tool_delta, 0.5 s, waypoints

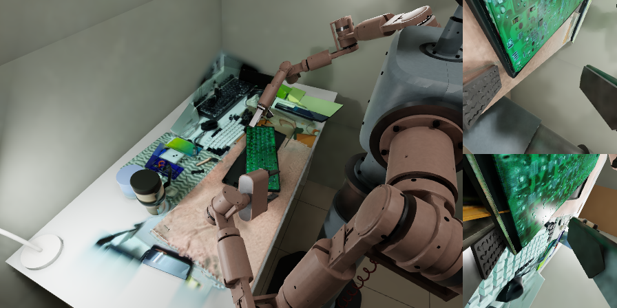R 92 779 995, -49 52 -70, -2 -81 -58, 61. L 154 770 655, 61 41 68, 3 -87 49, 82. Camera 822, 0 69 72, 100 0 0

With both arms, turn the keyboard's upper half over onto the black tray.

R501499502500500500499 L502499503506503496499
